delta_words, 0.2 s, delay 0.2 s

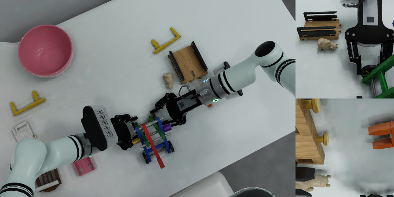R 29 929 172, -76 58 -29, 39 6 -92, 32. L -32 928 144, 63 70 33, 42 5 -91, 40. Camera 949, 0 97 23, 100 0 0

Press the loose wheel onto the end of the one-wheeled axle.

R away 1 tipaway 0 close 32 L left 16 up 17 near 8 tipnear 1 cw 1 tipleft 1 close 1
